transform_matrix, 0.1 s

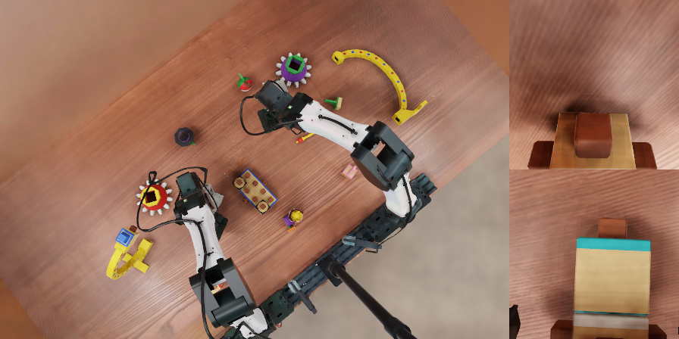R 428 -164 31, 22 -5 -97, -27 -96 -1, 87. L 310 215 22, -13 23 -96, -87 -49 0, 87. Camera 253 65 1273, 7 -6 -100, -61 -79 0
right matrix: 0.937 -0.269 0.224 0.428 -0.264 -0.963 -0.053 -0.164 0.230 -0.010 -0.973 0.031; gripper: 0.087
left matrix: 0.469 -0.873 -0.134 0.310 -0.841 -0.488 0.231 0.215 -0.268 0.004 -0.964 0.022; gripper: 0.087

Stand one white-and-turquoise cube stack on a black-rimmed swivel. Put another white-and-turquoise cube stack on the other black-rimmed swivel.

right matrix: 0.937 -0.270 0.222 0.419 -0.262 -0.963 -0.065 -0.166 0.231 0.003 -0.973 0.033
